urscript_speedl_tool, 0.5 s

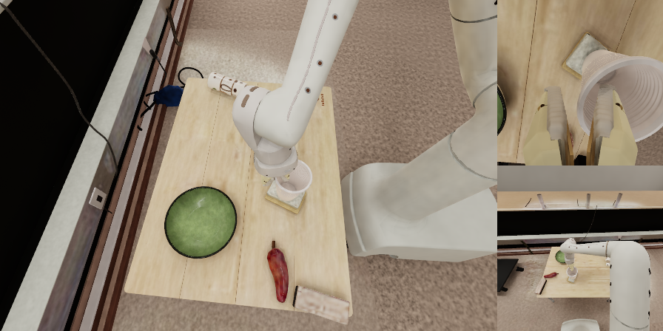R 72 571 249, 10 99 2, 98 -10 18, 40. Camera 703, 0 89 46, 100 0 0

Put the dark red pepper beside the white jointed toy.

speedl(in_tool([-0.046, 0.008, -0.125, -0.01, 0.01, 0.01]), a=5)
rq_move(124)
